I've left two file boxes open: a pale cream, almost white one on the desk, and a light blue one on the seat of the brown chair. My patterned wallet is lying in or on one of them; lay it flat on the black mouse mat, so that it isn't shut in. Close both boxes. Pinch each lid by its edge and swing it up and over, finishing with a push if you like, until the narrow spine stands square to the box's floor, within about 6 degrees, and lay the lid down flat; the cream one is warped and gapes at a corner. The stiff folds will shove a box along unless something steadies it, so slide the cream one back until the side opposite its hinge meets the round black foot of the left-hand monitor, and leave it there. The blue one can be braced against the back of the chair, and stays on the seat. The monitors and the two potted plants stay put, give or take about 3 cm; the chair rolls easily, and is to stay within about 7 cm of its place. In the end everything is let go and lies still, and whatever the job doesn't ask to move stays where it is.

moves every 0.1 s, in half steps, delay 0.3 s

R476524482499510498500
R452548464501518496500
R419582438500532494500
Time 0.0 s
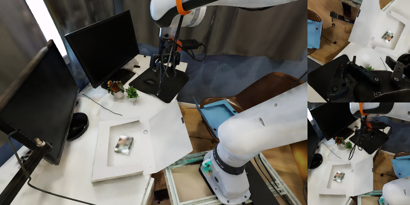C547 R516601385492598484412486454088e583507296

R398606422500540494500
R386618413500544492500
R386622411500546492500
R385622413500548492500
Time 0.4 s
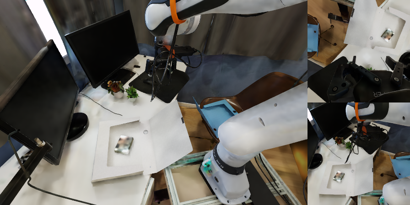C547 R509607380493599486408488462088e581507297

R383620416498550492500
R381620416498550492500
R381622416496550493500
R380624419497548490500
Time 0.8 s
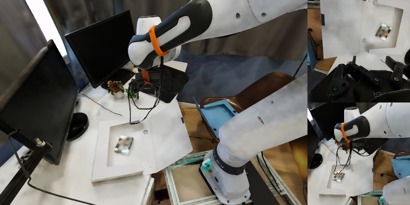C547 R493625366495599489402493482088e575507301

R377626417497548490500
R389636429496540493500
R403648439493534496500
R432642462493522498500
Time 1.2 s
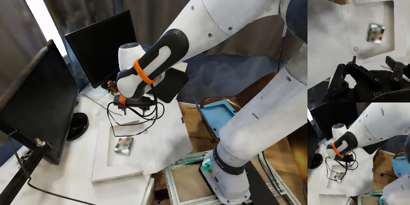C547 R477642353497600492400497506088e565509313

R456634480493514498500
R472592496496508499500
R478552502498506499500
R481520506
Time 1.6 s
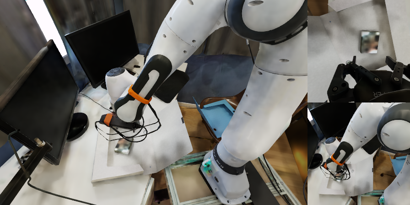C547 R466661343497600491402499520088e552516329

R483502507
R487498506
R490498503
R494500502
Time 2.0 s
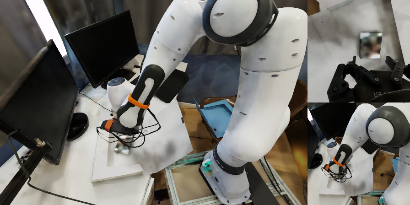C547 R465670343497599489403500523088e546521336

hold
hold
R502504501
R502504501
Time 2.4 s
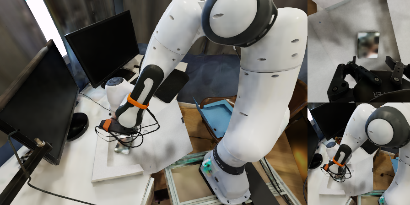C547 R463670343497599490403499523088e546522335

hold
hold
hold
hold
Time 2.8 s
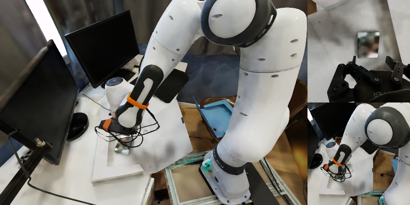C547 R463670343498599490403500524088e545522336

hold
R500516494
R500534487500502500500
R498550486
R494560487
R491560492
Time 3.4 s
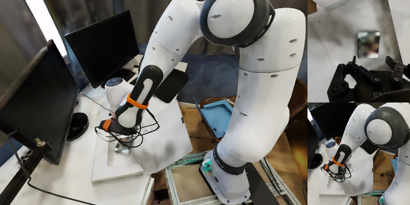C547 R463670343498599490403500523088e545522336

R488554495
R487544498
R487536498
R487526498
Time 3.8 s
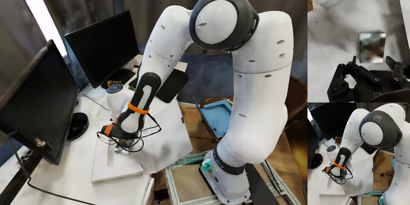C547 R464678341500599490403502524088e540526338

R489522497
R489516499
R489512499
R492508500
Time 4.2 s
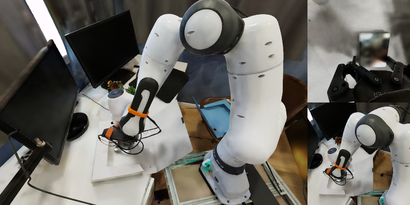C547 R464684341500599490403503524088e537529340

R492504500
R492502500500502506460
R492500500500502506460
R492500500500502506460
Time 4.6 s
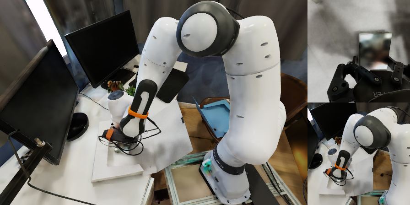C547 R464686341500599490403503524088e536531340

R499502496499500502460
R499502498501500502460
R501502498501500502460
R501502498
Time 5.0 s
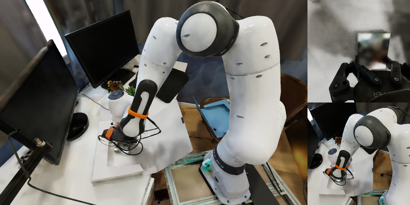C547 R463686341498599490403501524077e536531340

R503502497
R503502497
R503502497
R503502497
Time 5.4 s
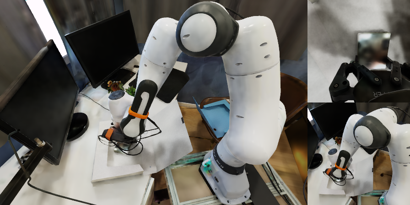C547 R462686341498599490403500525077e536531340

R503502497
R503502497
R503502497
R503502497
R503502497
R503502497
R503502497
R503466497
R503430497
R504378499
R512332505
R539318539501502496490
R567322570503506495490
R596370607503510495490
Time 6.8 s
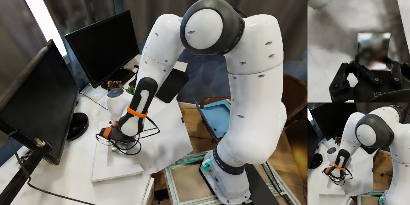C547 R460680340496599489403499526077e539528339

R615414627501512496490
R621452635499514496490
R620472638499516496490
R614480637497516497490
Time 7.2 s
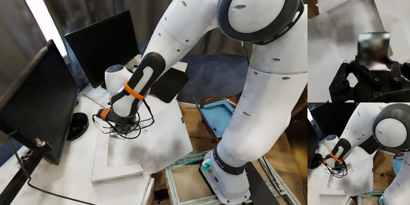C547 R464658352495599490405498531077e552517331

R606480633497516497490
R602480633496516499490
R596478632496516499490
R590482636496516499490
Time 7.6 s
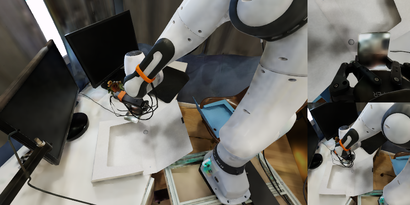C547 R481655375495600492409499541077e559514331

R587488637494516500490
R583500638494516500490
R581508641492516500490
R580518643492516500490
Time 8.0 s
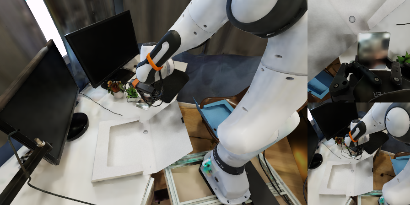C547 R496654397495600494414499552077e563515335

R579522646492516500490
R577524648492514502490
R576524651494514502490
R575532649494514502490
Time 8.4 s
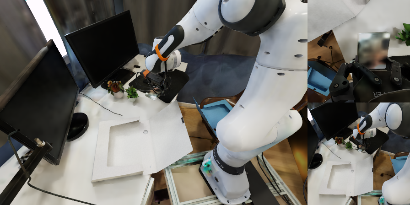C547 R510656418494600494421499561077e566518344

R573538647494514502490
R554570618492510502490
R536598587492504502490
R513604550492500502490
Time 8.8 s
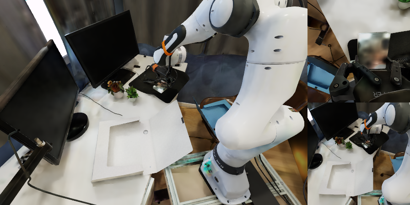C547 R524661440493600495428499570077e567526356

R496596530495496504490
R488566522497496503490
R489540520499494502490
R491520517501494502490
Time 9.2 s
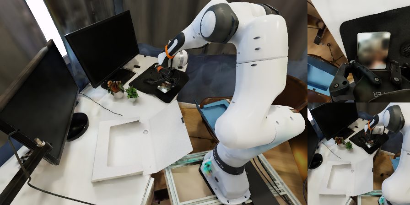C547 R531676451494600493432501574077e567537367

R492512517501494502490
R494502514501494502490
R494502514501494502490
R494502514501494502514
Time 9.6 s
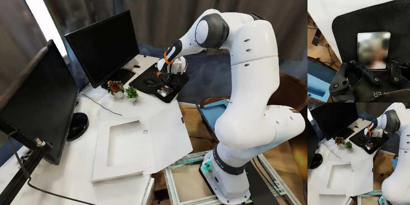C547 R531685452493599492433501574077e566543372

R494502514501494502512
R494502514501494502512
R493500512501494502506
R495496510
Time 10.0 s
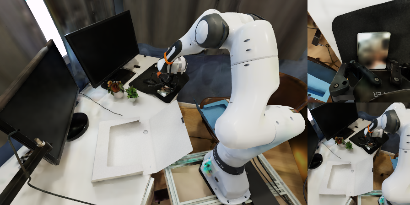C547 R531685452493599492433501574077e566543372

R495494506
R496494501
R499494498
R499494496
